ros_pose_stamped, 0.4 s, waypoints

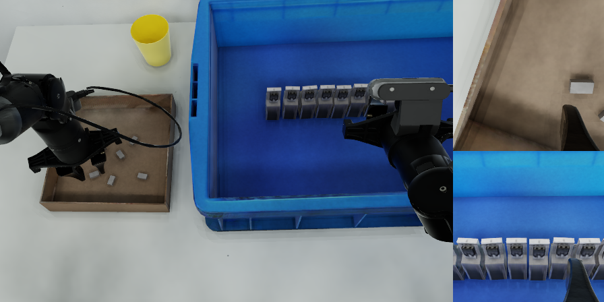R 329 -190 175, 88 0 -47, 0 -100 0, 30. L 281 288 45, -3 1 -100, 38 -92 -2, 29. Camera -19 -1 715, 45 7 -89, 3 -100 -6
right_pose: {position: {x: 0.3293, y: -0.1900, z: 0.1749}, orientation: {x: -0.857, y: -0.002, z: -0.516, w: 0.000}}
right_gripper: {position: 0.0299}
left_pose: {position: {x: 0.2812, y: 0.2885, z: 0.0448}, orientation: {x: -0.981, y: -0.196, z: 0.014, w: 0.008}}
left_gripper: {position: 0.0287}

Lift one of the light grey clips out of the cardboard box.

right_pose: {position: {x: 0.3292, y: -0.1901, z: 0.1748}, orientation: {x: -0.857, y: -0.002, z: -0.515, w: 0.000}}
right_gripper: {position: 0.0290}
left_pose: {position: {x: 0.2918, y: 0.2952, z: 0.0247}, orientation: {x: -0.981, y: -0.195, z: 0.010, w: 0.007}}
left_gripper: {position: 0.0269}
